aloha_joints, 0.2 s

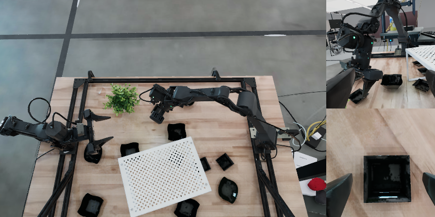R joints -19 129 94 -31 5 9, 183 27 45, 21 37 -90, 87 -49 0, 80. L joints -14 -1 -1 2 -25 8, 19 226 213, 20 -98 5, -97 -21 -11, 80. Camera -292 2 1054, 43 1 -90, 0 -100 -1
[-0.245, -0.014, -0.009, 0.030, -0.442, 0.131, 1.00, -0.336, 2.254, 1.649, -0.541, 0.083, 0.156, 1.00]

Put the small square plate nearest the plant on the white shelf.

[-0.245, -0.014, -0.009, 0.031, -0.442, 0.131, 1.00, -0.336, 2.262, 1.631, -0.514, 0.085, 0.150, 1.00]
